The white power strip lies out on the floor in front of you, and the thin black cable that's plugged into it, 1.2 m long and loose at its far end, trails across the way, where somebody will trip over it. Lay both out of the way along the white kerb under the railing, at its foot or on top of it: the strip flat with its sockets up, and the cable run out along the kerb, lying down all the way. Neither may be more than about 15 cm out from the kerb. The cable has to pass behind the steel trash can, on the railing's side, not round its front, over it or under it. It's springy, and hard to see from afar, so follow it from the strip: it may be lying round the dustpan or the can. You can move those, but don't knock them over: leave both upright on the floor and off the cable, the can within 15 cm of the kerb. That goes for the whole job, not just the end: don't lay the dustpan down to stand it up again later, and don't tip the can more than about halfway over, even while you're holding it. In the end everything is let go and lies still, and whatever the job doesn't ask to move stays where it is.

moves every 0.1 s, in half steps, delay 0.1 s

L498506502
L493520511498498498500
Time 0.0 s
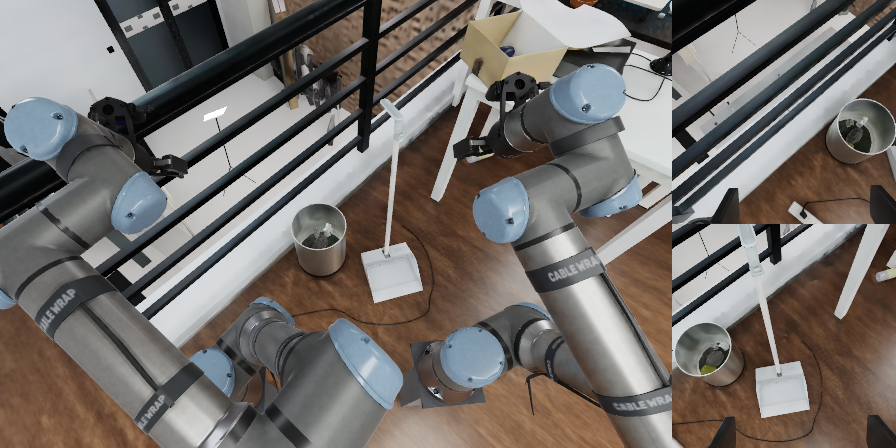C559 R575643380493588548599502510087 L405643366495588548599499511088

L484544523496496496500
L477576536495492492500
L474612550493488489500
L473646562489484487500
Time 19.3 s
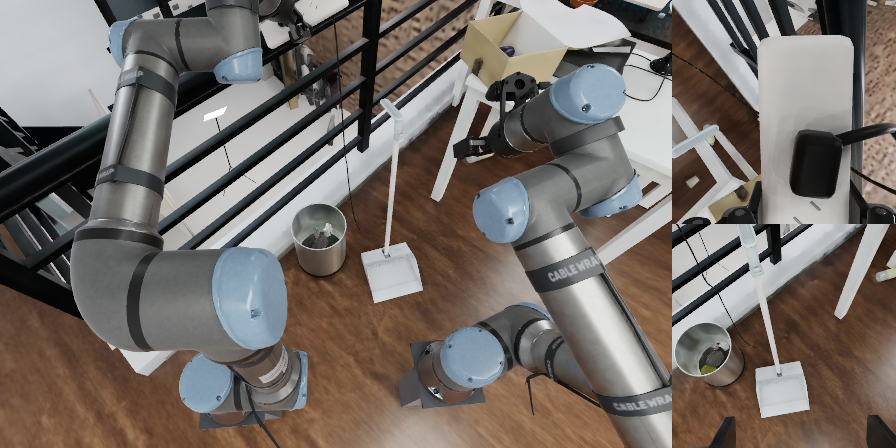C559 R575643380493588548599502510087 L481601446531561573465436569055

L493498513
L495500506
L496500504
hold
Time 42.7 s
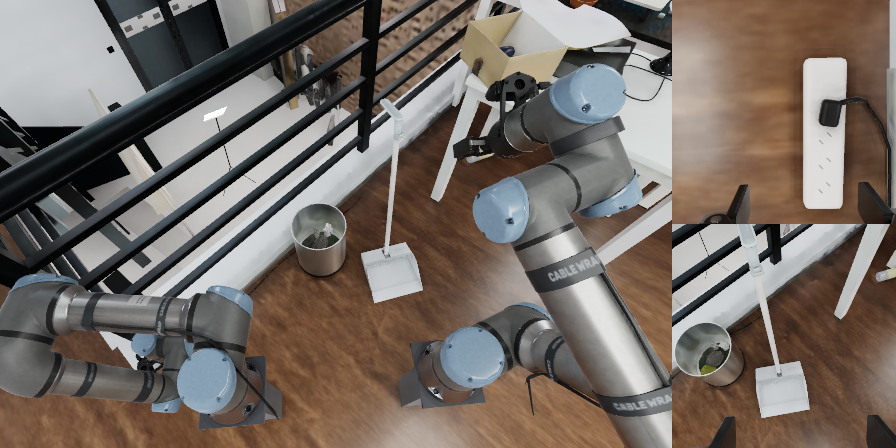C559 R575643380493588548599502510087 L353844308501600501431500572075

hold
hold
hold
hold
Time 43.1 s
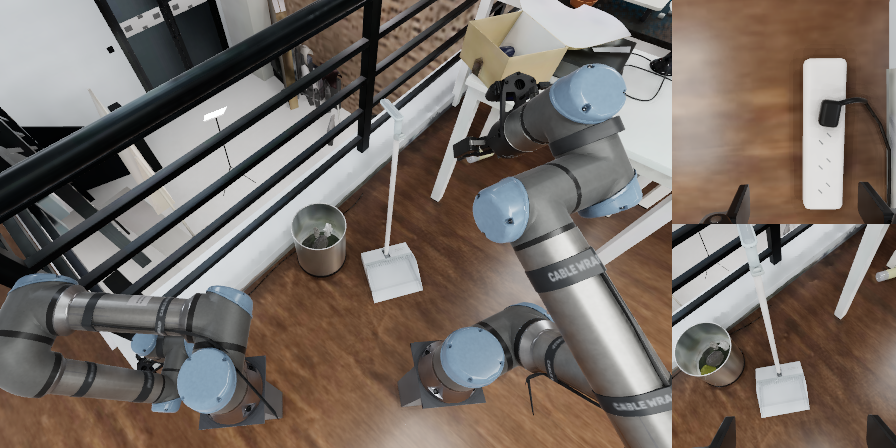C559 R575643380493588548599502510087 L353844308501600501431500572075

done
